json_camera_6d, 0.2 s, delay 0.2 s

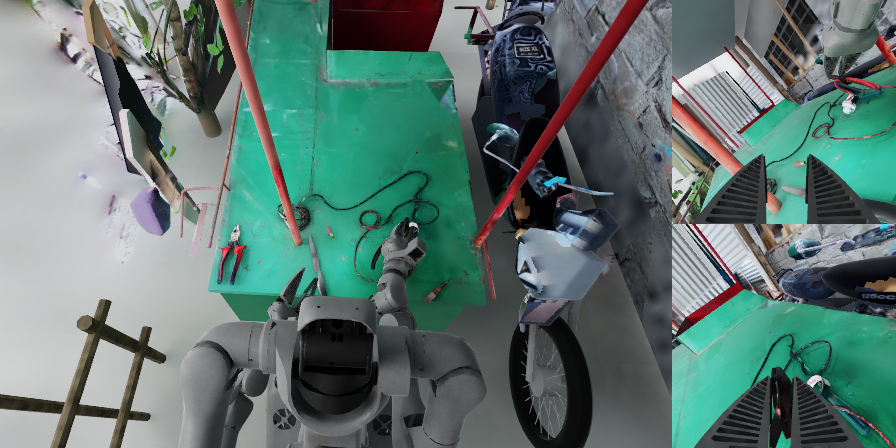R 225 11 1312, 26 -56 79, 73 65 22, 23. L -87 163 1246, 42 -77 48, 69 62 39, 46. Camera 1291, 1 -48 -88
{"right": {"position": [0.225, 0.011, 1.312], "rotation": [0.633, -0.516, -0.578, 0.728, 0.651, 0.215], "gripper": 0.023}, "left": {"position": [-0.087, 0.163, 1.246], "rotation": [0.593, -0.165, -0.788, 0.686, 0.616, 0.387], "gripper": 0.046}}

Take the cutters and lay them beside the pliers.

{"right": {"position": [0.193, 0.024, 1.296], "rotation": [0.728, -0.385, -0.567, 0.620, 0.723, 0.305], "gripper": 0.000}, "left": {"position": [-0.043, 0.161, 1.241], "rotation": [0.638, -0.030, -0.770, 0.596, 0.653, 0.468], "gripper": 0.048}}
